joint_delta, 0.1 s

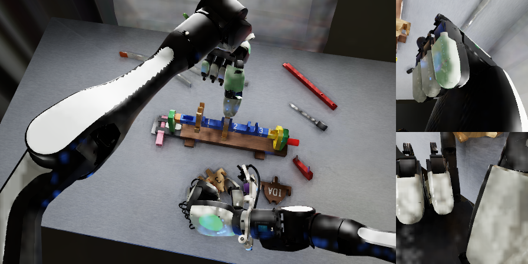R joints -48 -79 55 -58 26 -108, 332 16 16, 45 16 -88, 34 -94 0, 69, tips 37 121 70, 40 29 81, 24 77 -1, 40 74 -13, 55 71 -26. L joints -1 -107 119 13 65 34, 502 -1 148, -59 -33 -74, 79 -2 -62, 89, tips 13 -131 84, 17 -18 93, 15 -74 14, 32 -73 3, 49 -72 -7. Camera 152 16 750, 40 6 -92, 14 -99 0

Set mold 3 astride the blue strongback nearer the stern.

R518525474485495507456t500500500r500500500 L501503499501500498505t500500500i500500500r500500500
